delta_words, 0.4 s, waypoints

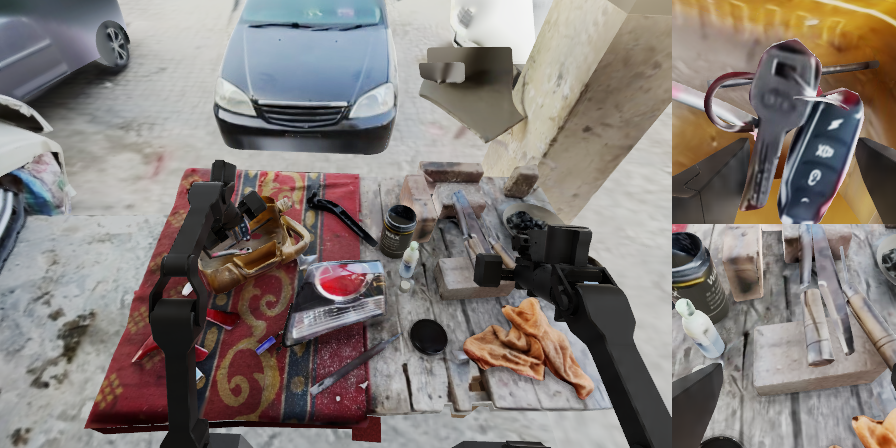R 377 585 411, 2 66 75, 100 1 -4, 86. L -249 723 614, 0 91 42, 76 -27 59, 49. Camera 851, 2 75 66, 100 -3 0

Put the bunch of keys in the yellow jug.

R right 0 tipaway 0 L right 36 down 90 away 49 tipaway 0 close 10
